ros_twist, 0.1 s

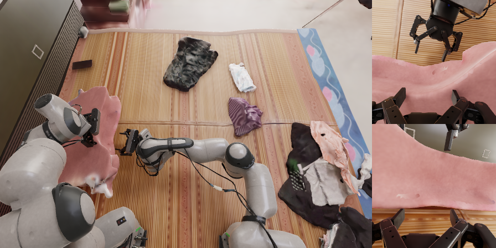R 444 399 107, 17 94 -30, 97 -11 19, 89. L 425 470 217, 3 -14 -99, -99 -17 -1, 89. Camera 75 5 1134, 44 1 -90, 6 -100 2

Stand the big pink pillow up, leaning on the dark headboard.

right_twist: {linear: {x: -0.013, y: 0.084, z: 0.108}, angular: {x: -0.08, y: -0.15, z: 0.05}}
right_gripper: {position: 0.089}
left_twist: {linear: {x: -0.022, y: 0.105, z: 0.081}, angular: {x: -0.24, y: -0.03, z: -0.01}}
left_gripper: {position: 0.089}
